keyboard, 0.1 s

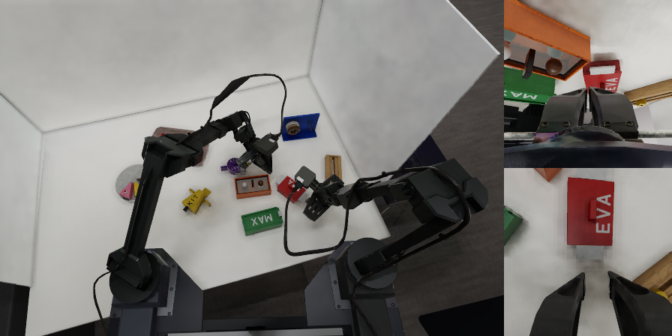R 189 883 356, -18 92 35, 64 -16 75, 21. L 48 865 453, 48 74 -47, 72 -3 69, 0. Camera 942, -1 88 47, 100 1 0

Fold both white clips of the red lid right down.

R> d1 f1 s2 j2 L> d9 f11 w1 e2
